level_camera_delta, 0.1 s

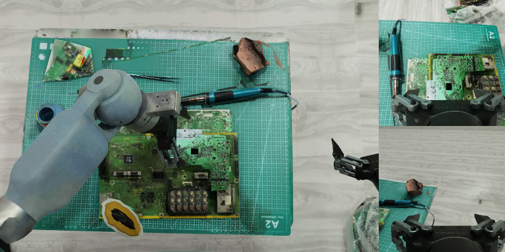R 335 1232 283, -20 60 77, 97 4 22, 103. L -1 1325 285, 45 89 -9, -4 -8 -100, 103. Camera 1403, 0 97 24, 100 0 0

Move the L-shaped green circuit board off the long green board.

L501511500
